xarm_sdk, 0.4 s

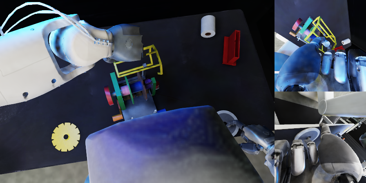R 147 -342 16, 2 41 -91, -93 33 13, 65, tips -55 -58 204, -55 -137 203, -26 -75 100, -5 -78 94, 13 -85 83. L 436 27 284, 39 -2 -92, 20 -97 11, 18, tips -41 83 194, -42 110 195, -25 76 99, -4 79 94, 15 84 84. Camera 175 37 814, 25 -3 -97, -13 -99 0
right.set_servo_cartesian([146.6, -342.0, 16.1, 171.9, 22.9, -112.9])
right.set_gripper_position(573)
right.move_thumb(-54.5, -58.0, 203.5)
right.move_index(-54.5, -137.3, 203.2)
right.move_middle(-25.7, -75.4, 100.1)
right.move_ring(-4.7, -78.0, 93.7)
right.move_little(13.4, -84.8, 83.3)
left.set_servo_cartesian([436.1, 26.7, 283.7, 173.3, -22.3, 14.1])
left.set_gripper_position(155)
left.move_thumb(-40.5, 82.6, 193.8)
left.move_index(-41.8, 110.0, 195.4)
left.move_middle(-24.6, 76.4, 99.2)
left.move_ring(-4.3, 78.5, 94.1)
left.move_little(14.8, 84.1, 83.9)

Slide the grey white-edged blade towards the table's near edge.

right.set_servo_cartesian([117.5, -370.4, 15.1, 171.4, 22.4, -113.2])
right.set_gripper_position(566)
right.move_thumb(-54.9, -57.2, 203.5)
right.move_index(-54.6, -137.3, 203.2)
left.set_servo_cartesian([502.3, 36.8, 271.7, 172.4, -27.8, 14.5])
left.set_gripper_position(98)
left.move_thumb(-40.4, 82.6, 193.8)
left.move_index(-41.6, 109.4, 195.2)
